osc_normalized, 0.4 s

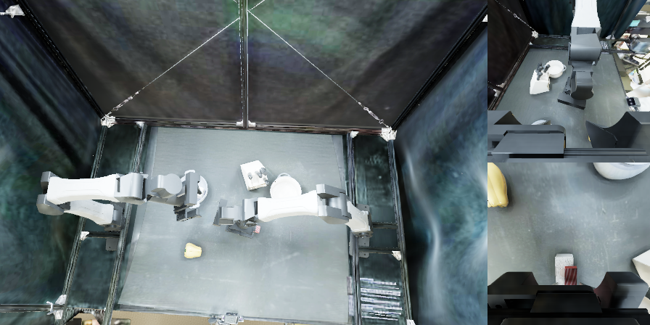R -9 -51 37, 5 18 -98, 97 -23 1, 44. L 20 121 239, 4 -75 -66, -100 -5 -1, 74. Camera -277 -51 1341, 38 2 -93, 3 -100 -1

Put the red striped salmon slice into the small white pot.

[0.000, 0.001, 0.001, 0.005, 0.020, 0.010, 1.00, 0.000, 0.000, 0.000, 0.000, 0.000, 0.000, -1.00]
